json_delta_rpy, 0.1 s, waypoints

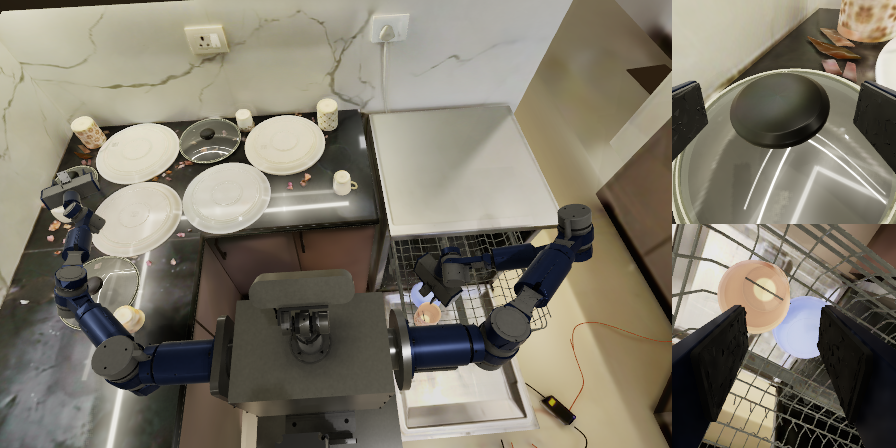R 259 -366 -140, 0 -1 -100, 86 51 -1, 40. L 704 857 41, 76 51 -40, 52 -85 -10, 86. Camera -167 -45 1032, 53 -2 -85, -6 -100 -1

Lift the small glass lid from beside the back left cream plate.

{"right": {"position": {"x": 0.6, "y": -0.1, "z": -1.0}, "rotation": {"roll": 0.1, "pitch": 0.0, "yaw": -0.4}, "grip": 0.47}, "left": {"position": {"x": 4.2, "y": 3.8, "z": -2.0}, "rotation": {"roll": -0.3, "pitch": -0.3, "yaw": 0.1}}}
